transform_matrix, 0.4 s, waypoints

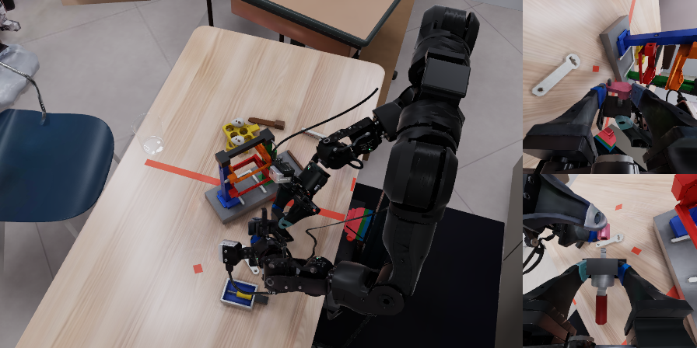R 230 93 80, 41 74 -53, 62 -65 -44, 38. L 271 139 89, 46 -67 -58, 19 -56 80, 36. Camera 99 646 1151, 16 -52 -84, -95 -30 0
right matrix: 0.673 0.617 0.408 0.230 0.146 -0.652 0.745 0.093 0.725 -0.442 -0.528 0.080; gripper: 0.038
left matrix: 0.868 0.187 0.460 0.271 0.478 -0.564 -0.674 0.139 0.134 0.804 -0.579 0.089; gripper: 0.036

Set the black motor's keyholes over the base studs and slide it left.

right matrix: 0.668 0.619 0.413 0.234 0.141 -0.650 0.747 0.093 0.731 -0.440 -0.522 0.083; gripper: 0.000
left matrix: 0.871 0.186 0.454 0.271 0.473 -0.566 -0.675 0.139 0.131 0.803 -0.581 0.089; gripper: 0.000
